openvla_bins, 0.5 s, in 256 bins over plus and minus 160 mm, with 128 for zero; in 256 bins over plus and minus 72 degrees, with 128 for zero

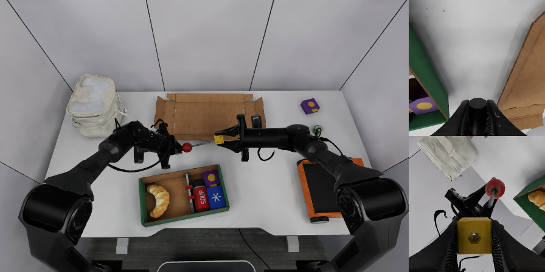R 49 7 755, -92 1 38, 15 93 33, 27. L -91 45 826, 47 22 85, -11 -94 31, 15. Camera 856, 0 -49 -87

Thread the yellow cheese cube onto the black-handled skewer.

131 128 136 130 163 122 57 128 128 128 128 128 128 0
